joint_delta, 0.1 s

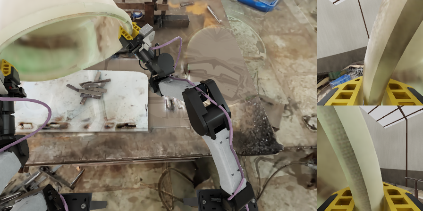R joints 30 144 102 79 -18 5, 530 74 291, 51 64 57, 73 -68 11, 22. L joints 21 63 22 60 10 12, 336 388 315, 93 17 32, 25 -93 -25, 21. Camera 5 -1 701, 48 -7 -88, -3 -100 7

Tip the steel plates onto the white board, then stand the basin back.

R499395389415511481478 L501433565273511478479
